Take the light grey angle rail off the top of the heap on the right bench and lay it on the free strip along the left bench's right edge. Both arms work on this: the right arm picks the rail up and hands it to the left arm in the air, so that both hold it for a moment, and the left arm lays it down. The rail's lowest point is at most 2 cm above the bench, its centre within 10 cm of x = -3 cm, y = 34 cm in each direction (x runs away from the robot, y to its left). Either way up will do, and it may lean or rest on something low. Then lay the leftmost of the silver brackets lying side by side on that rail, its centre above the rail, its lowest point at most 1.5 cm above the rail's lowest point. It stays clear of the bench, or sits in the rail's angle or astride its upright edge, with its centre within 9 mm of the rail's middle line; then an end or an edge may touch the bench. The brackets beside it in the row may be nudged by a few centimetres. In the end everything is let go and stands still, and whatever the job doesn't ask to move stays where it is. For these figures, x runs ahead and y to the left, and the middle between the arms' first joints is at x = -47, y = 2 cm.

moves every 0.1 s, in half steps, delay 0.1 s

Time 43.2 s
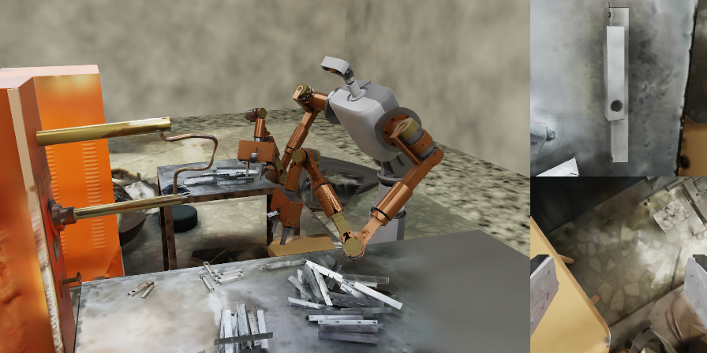C520 R485678722487589455404500528050e517693767 L507688603477597493471500596084e563678567

done
